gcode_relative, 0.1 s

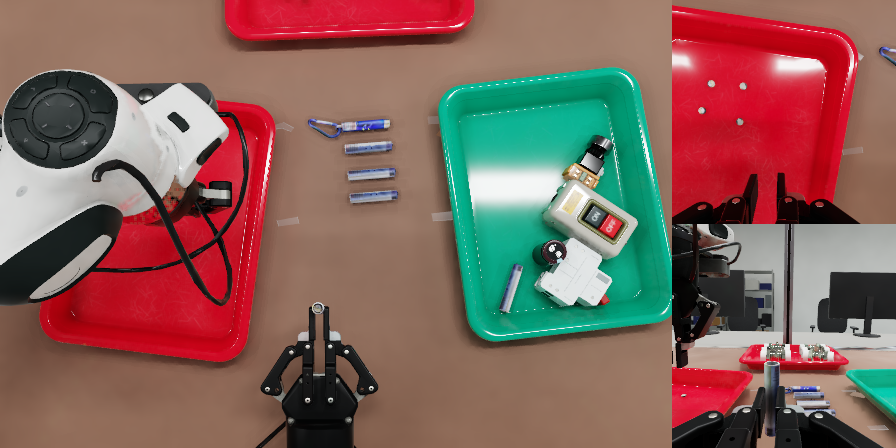R 306 15 108, 100 -1 -1, -1 -100 0, 12. L 435 169 108, 1 2 -100, 1 -100 -2, 20. Camera 307 -18 865, 14 2 -99, -2 -100 -2

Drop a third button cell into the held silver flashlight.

T1 G91 G1 X0.0 Y0.0 Z0.0 A0.0 B0.0 C0.0 S0.3
T2 G91 G1 X6.5 Y7.8 Z-12.7 A-0.1 B-0.1 C0.2 S19.5
